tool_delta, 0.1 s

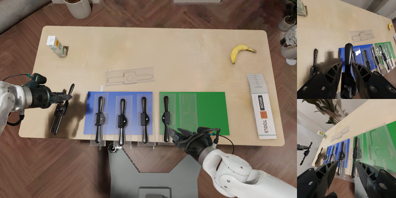R 94 733 93, -53 60 60, 78 61 9, 43. L -333 703 223, 46 84 28, 89 -41 -22, 24. Camera 854, -1 96 29, 100 1 0

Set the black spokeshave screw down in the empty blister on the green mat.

R500482506510497507499 L507528500492502496476
